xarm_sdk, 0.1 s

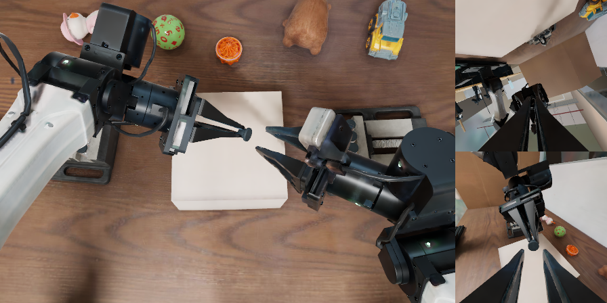R 302 -49 227, 44 87 -21, 90 -45 1, 27. L 323 -4 212, -13 -93 -35, 88 -27 39, 8. Camera 151 -2 712, 27 1 -96, 3 -100 -1
right.set_servo_cartesian([301.9, -48.9, 227.3, 176.1, -78.0, 67.4])
right.set_gripper_position(256)
left.set_servo_cartesian([323.5, -3.7, 211.7, 132.0, 58.4, 29.5])
left.set_gripper_position(75)

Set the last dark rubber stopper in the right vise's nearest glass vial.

right.set_servo_cartesian([300.9, -49.0, 221.2, 180.4, -77.0, 62.9])
right.set_gripper_position(257)
left.set_servo_cartesian([322.8, -3.5, 212.0, 131.5, 58.5, 29.0])
left.set_gripper_position(39)
